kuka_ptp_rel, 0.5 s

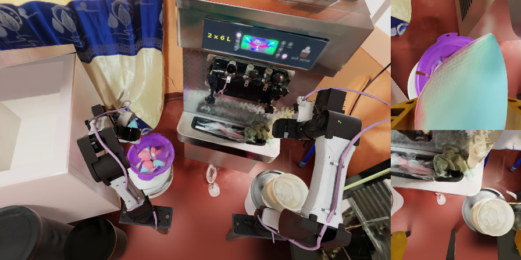R joints -13 76 97 -82 -5 -11, 272 -277 314, 49 -1 -87, -1 -100 1, 94. L joints 34 103 66 -38 29 43, 349 369 69, 46 -28 -84, -27 -95 18, 65. Camera -118 39 890, 53 3 -85, 9 -100 2

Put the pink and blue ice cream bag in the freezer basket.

L: PTP_REL {A1 1.38, A2 -1.68, A3 2.28, A4 -2.64, A5 0.24, A6 -1.84}
L: GRIP(23.6)
